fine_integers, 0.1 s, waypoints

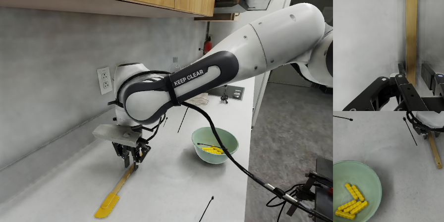R 721 293 18, -5 13 -99, 94 33 0, 31. Camera 362 540 456, 56 -68 -47, -77 -64 1
72139,29305,1803,-17501,-24680,-1238,3052

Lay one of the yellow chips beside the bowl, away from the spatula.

71986,29177,2003,-17408,-24658,-1245,2858
